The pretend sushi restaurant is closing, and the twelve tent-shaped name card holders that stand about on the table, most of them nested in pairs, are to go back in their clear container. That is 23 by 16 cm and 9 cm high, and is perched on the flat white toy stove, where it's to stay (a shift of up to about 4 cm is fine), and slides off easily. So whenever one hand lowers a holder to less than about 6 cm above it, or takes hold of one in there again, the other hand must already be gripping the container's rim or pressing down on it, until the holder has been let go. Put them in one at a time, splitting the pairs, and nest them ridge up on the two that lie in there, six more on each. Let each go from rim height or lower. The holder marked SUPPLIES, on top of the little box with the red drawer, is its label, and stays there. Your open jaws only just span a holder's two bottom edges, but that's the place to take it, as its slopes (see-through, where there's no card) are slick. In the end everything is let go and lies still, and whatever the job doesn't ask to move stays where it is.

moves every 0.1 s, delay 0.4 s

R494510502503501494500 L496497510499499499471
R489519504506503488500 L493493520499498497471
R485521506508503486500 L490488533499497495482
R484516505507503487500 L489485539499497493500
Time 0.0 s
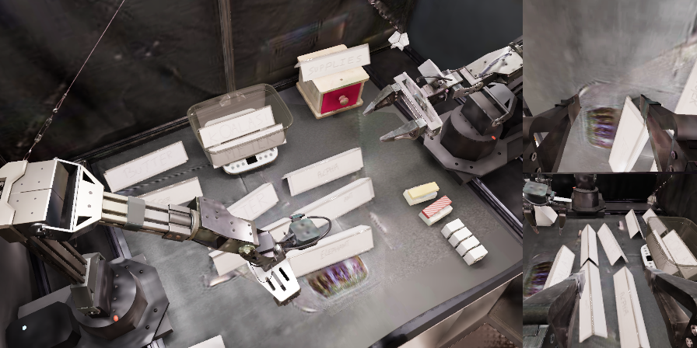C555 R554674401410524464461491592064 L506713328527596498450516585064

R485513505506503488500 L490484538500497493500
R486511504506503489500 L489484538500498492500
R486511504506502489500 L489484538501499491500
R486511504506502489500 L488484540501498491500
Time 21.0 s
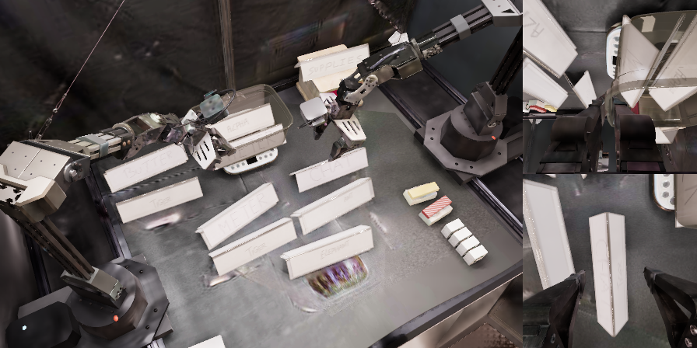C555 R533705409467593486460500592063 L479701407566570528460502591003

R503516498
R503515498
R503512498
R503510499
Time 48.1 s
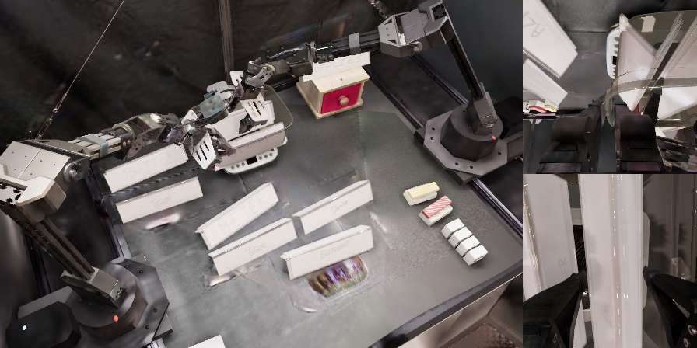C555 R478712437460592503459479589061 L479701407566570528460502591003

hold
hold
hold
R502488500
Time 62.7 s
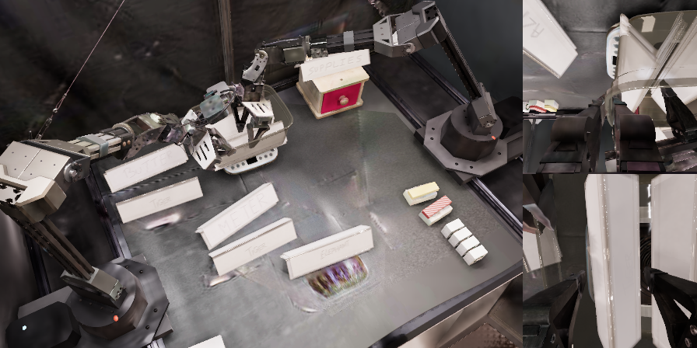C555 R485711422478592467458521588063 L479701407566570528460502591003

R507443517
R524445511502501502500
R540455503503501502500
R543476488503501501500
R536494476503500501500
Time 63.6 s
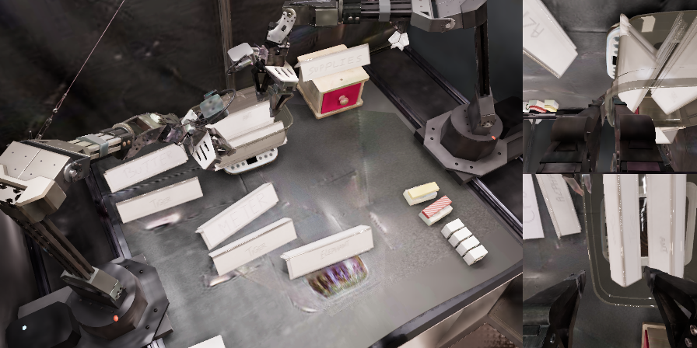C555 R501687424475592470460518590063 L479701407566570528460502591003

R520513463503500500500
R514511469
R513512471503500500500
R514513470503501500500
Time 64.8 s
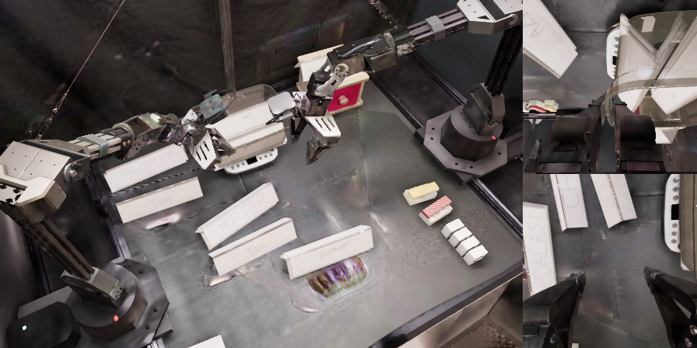C555 R518692395471593477462511592063 L479701407566570528460502591003

R514516463504500500500
R512514469504498500500
R512518470504498499500
R512523470504500499500
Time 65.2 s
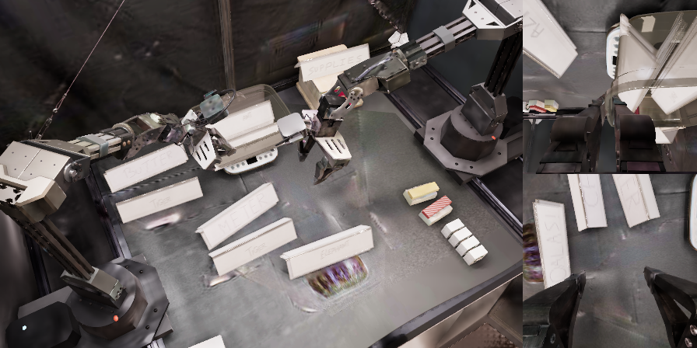C555 R522695385470593479463509593063 L479701407566570528460502591003

R515526463505500499500
R512523471504498499500
R511525473504498499500
R508526477504500499500
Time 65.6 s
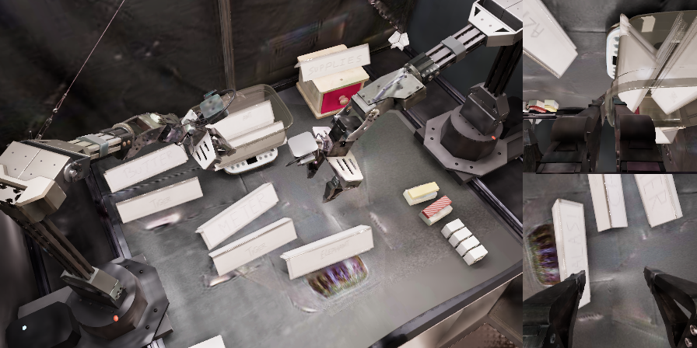C555 R526696374468593482464506593063 L479701407566570528460502591003

R509527476504499499500
R508524477504498499500
R506521482503499499500
R502519486
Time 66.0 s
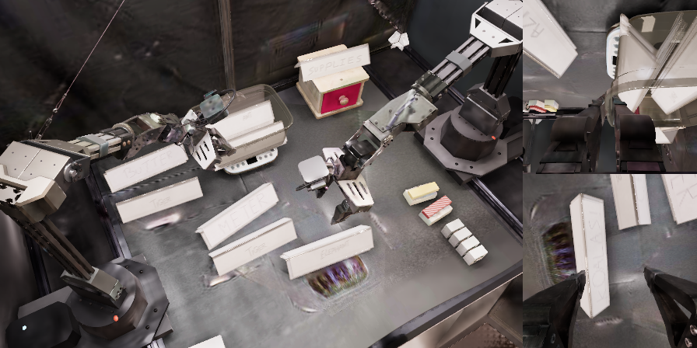C555 R531701363467593484466504594063 L479701407566570528460502591003

R500518490
R500517491
R499517492
R500517493
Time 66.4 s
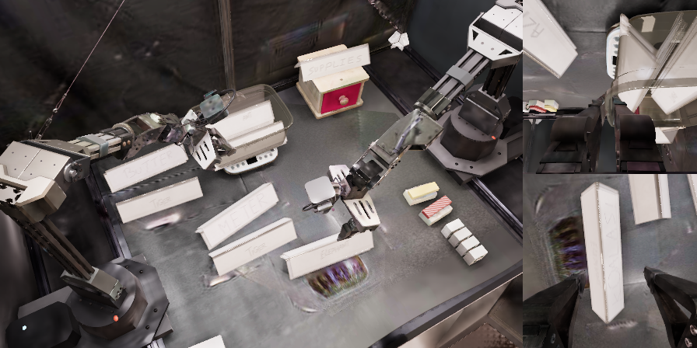C555 R534706357468594486465503594063 L479701407566570528460502591003

R501517493
R502517493503498499500
R502516495503498499500
R501513496
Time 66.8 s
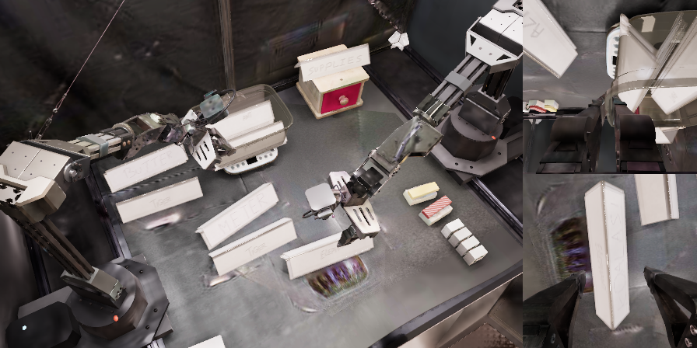C555 R534709355468593485465503594063 L479701407566570528460502591003

R500511497
R500511497
R500510497
R500510497
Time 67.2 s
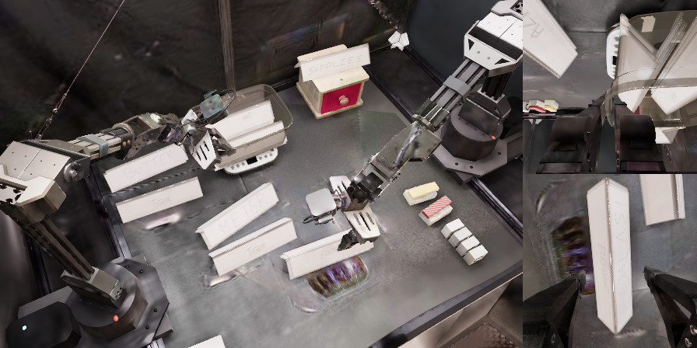C555 R534710354468594486465502594063 L479701407566570528460502591003

R500506497
R500503497
R499501498
hold
hold
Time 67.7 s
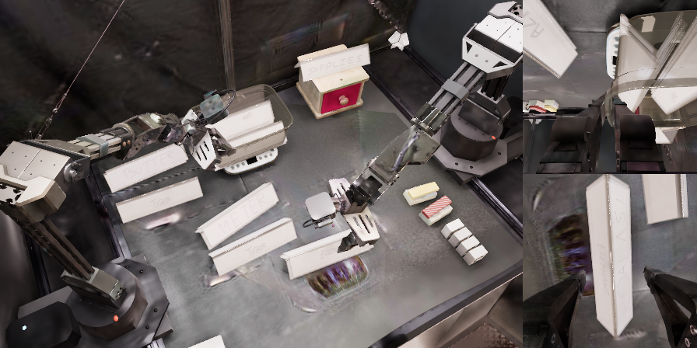C555 R534713354469594487464501593063 L479701407566570528460502591003

hold
hold
R500509501
R500517500
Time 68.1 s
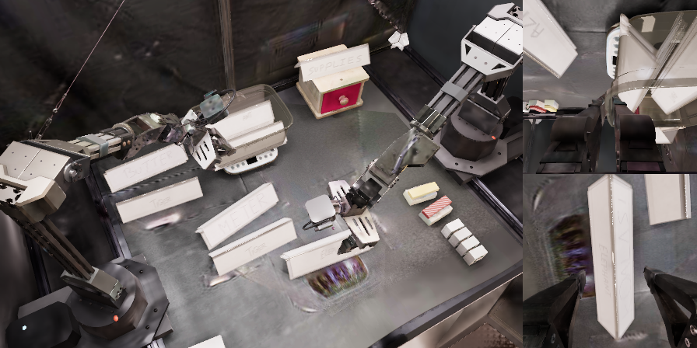C555 R534713354469594487464501593063 L479701407566570528460502591003

R501523501
R503525504
R504523505
R504520505
R504517505
R504511505
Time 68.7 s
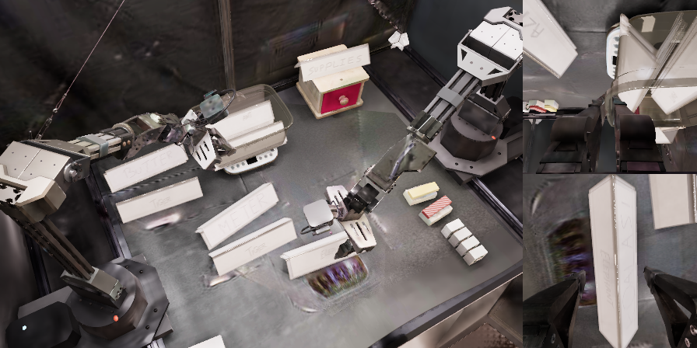C555 R533717352467594486464501593063 L479701407566570528460502591003

R504511505
R504512505
R504513505
R504513506
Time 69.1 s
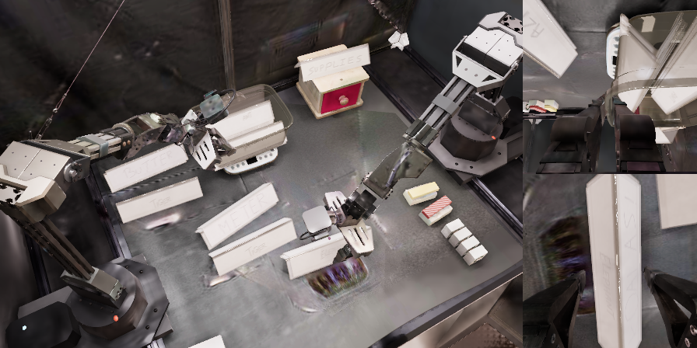C555 R533723352467593486464501593063 L479701407566570528460502591003

R504511506
R504508506
R505507506
R505507506
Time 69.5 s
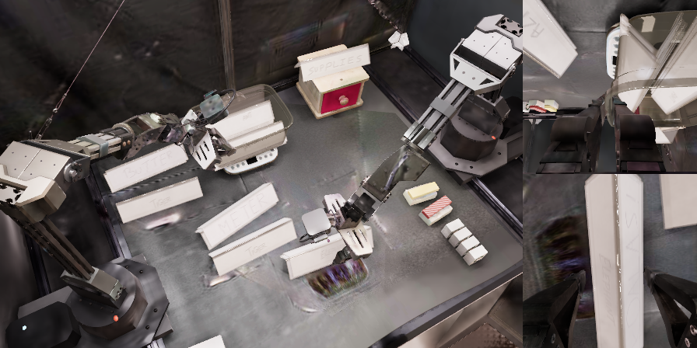C555 R533725352467593486464501593063 L479701407566570528460502591003

R505506506
R504506505
R503504503
R501502503
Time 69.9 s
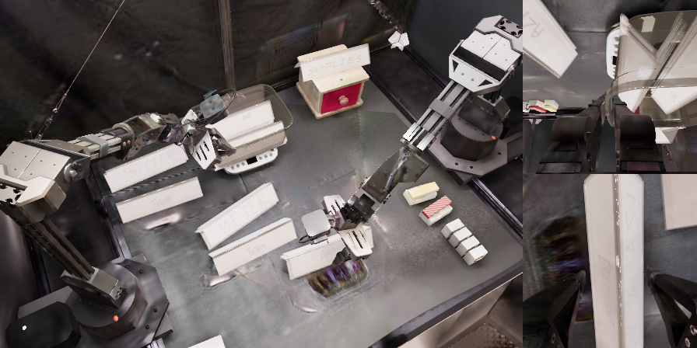C555 R533726352467593486463501593063 L479701407566570528460502591003

hold
hold
hold
hold
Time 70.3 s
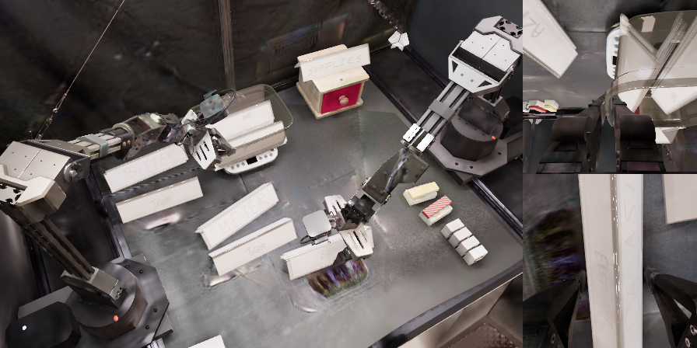C555 R534727353468594487464500593063 L479701407566570528460502591003

R499499500500500500460
R500499500500500500460
R500499500500501500460
R500499500500501500460
R500499500500501500460
R500494500
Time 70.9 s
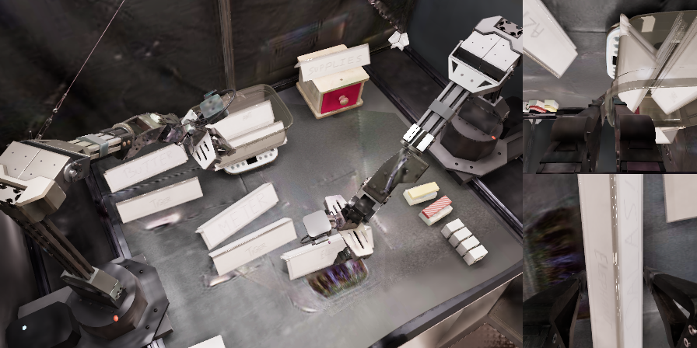C555 R534727353468594487464501593061 L479701407566570528460502591003

R500489500
R499478500
R497466498
R496456496498499502490
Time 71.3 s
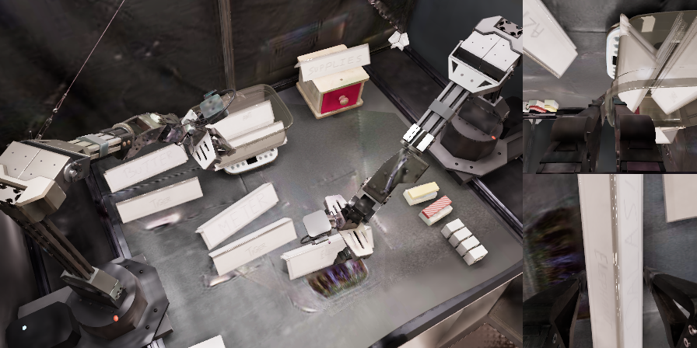C555 R534727354469594488464500593061 L479701407566570528460502591003

R494450495497499503490
R494464495498499503490
R494477495498500503490
R495486495498499503490
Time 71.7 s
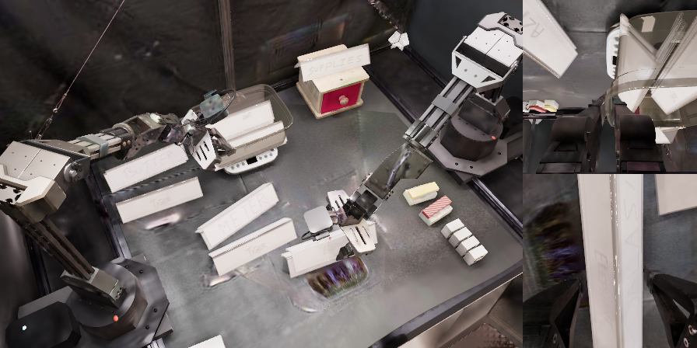C555 R536723355471595490465499594061 L479701407566570528460502591003

R495488496498499503490
R495488496498499503490
R495488495498499503490
R496491496
